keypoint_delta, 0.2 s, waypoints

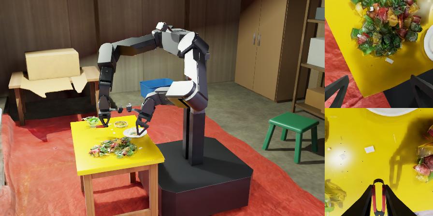R -332 742 1745, 0 100 -1, 12 -1 -99, 21. L -112 676 1534, -33 94 3, 9 0 100, 99. Base. Camera 807, 0 34 94, 100 0 0

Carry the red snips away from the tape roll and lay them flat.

R497512498497500494501501509 L500500500500500504499500495 B500500500
